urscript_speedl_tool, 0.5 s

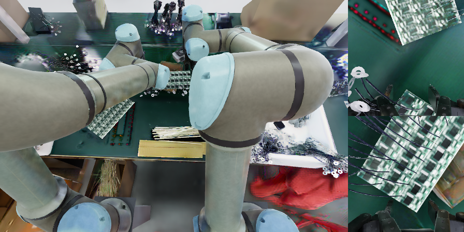R 66 713 602, 2 100 0, -56 2 83, 57. L -159 716 510, 2 100 0, -56 2 83, 59. Camera 761, -2 90 44, 100 2 0

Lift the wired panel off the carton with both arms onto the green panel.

speedl(in_tool([0.001, 0.000, -0.002, 0.00, 0.00, 0.00]), a=5) # right
rq_move(203) # right
speedl(in_tool([-0.001, 0.000, -0.002, 0.00, 0.00, 0.00]), a=5) # left
rq_move(200) # left
